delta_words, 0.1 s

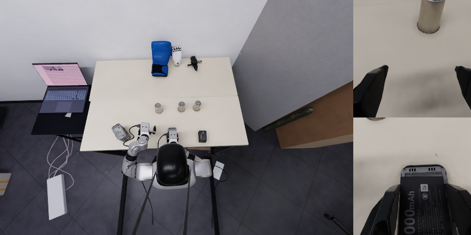R -37 970 247, -10 57 82, 99 8 7, 48. L -190 902 276, 7 58 81, 100 0 -8, 73. Camera 1006, 0 94 35, 100 0 0

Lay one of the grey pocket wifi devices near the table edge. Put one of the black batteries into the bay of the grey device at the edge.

R left 1 away 8 tipaway 1 cw 1 close 11 L right 0 close 1
